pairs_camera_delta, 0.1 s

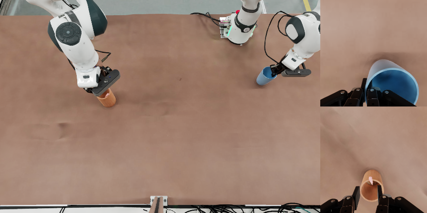R -253 -83 857, 1 35 94, -66 70 -25, 35. L 637 -179 1066, -2 34 94, -100 0 -2, 6. Camera 1026, -1 -35 -94

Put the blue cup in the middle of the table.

R: position x=+0 y=+0 z=+0 rotation rx=+0.0 ry=+0.1 rz=+0.1 grip=-1 | L: position x=-7 y=+0 z=-15 rotation rx=-0.6 ry=-1.6 rz=-0.3 grip=-6
